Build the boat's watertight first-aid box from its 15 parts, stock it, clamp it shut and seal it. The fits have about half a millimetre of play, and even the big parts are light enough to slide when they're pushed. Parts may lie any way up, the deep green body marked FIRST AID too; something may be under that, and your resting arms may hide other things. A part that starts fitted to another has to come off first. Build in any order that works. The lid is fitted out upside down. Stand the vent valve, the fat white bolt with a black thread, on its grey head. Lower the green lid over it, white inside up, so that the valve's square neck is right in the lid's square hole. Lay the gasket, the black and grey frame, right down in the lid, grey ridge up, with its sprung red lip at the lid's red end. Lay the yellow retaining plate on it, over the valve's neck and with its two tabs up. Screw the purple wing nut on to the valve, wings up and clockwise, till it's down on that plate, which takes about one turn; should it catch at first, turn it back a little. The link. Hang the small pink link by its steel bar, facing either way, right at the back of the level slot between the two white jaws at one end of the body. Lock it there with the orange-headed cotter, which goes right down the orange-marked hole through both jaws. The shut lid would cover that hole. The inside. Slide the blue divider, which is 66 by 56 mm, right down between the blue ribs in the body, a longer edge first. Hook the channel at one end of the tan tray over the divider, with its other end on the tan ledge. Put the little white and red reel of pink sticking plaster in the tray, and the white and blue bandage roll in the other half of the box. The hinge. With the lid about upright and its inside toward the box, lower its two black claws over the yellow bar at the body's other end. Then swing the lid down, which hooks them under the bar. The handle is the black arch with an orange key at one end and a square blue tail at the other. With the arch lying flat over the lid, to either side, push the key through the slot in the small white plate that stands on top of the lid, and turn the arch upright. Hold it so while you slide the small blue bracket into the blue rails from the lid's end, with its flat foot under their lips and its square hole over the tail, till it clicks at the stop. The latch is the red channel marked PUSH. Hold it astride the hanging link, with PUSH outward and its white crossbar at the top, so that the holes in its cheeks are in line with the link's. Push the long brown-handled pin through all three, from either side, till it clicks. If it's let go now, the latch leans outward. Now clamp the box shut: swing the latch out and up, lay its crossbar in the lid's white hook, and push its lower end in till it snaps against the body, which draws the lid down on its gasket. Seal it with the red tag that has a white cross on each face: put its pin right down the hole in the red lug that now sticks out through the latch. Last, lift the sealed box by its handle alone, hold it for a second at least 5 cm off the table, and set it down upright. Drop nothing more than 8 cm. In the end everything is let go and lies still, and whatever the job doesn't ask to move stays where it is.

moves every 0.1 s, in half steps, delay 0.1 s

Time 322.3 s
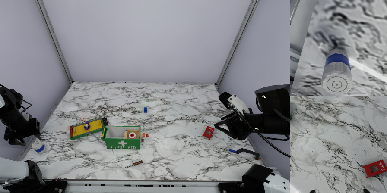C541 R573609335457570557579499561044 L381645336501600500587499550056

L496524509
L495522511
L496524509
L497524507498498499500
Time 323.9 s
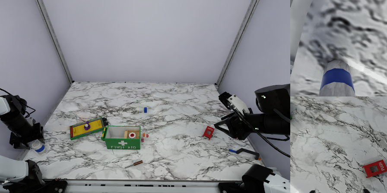C541 R573609335457570557579499561044 L380652337501600500587499550056

hold
hold
L500498500500498500460
L500498500500498500460
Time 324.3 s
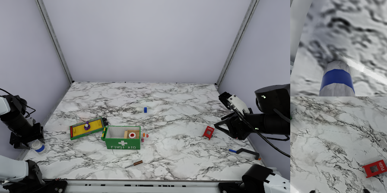C541 R573609335457570557579499561044 L380653337501600500586499550049

L500498500500500500460
L500498500500500500465
L500498500500500500465
L500500500500500500465
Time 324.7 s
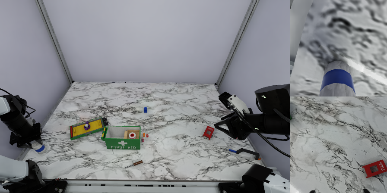C541 R573609335457570557579499561044 L380652337501600500586499551036

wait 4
L504476495496500498490
L508456493
L540432504498508499490
L574416513502516501490
L596422513503520499490
L598434505501516498490
